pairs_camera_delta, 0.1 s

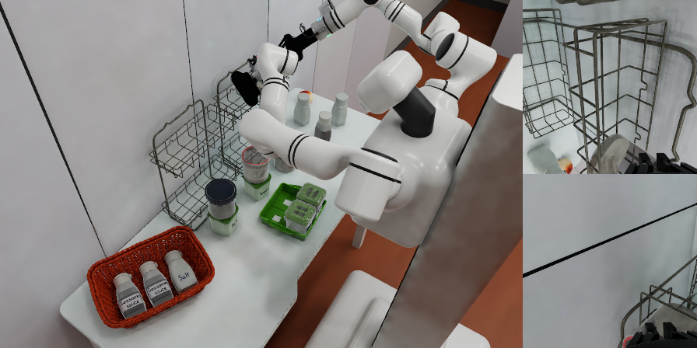R 53 -364 1400, -79 42 45, 55 81 22, 13. L -16 -304 1342, -18 -14 97, -54 -81 -22, 13. Camera 1102, 1 -68 -73

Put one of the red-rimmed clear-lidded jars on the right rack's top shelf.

R: position x=+5 y=-3 z=+5 rotation rx=-0.5 ry=-0.5 rz=-0.2 grip=+1 | L: position x=-4 y=+5 z=-5 rotation rx=+0.7 ry=+0.6 rz=-0.1 grip=+1
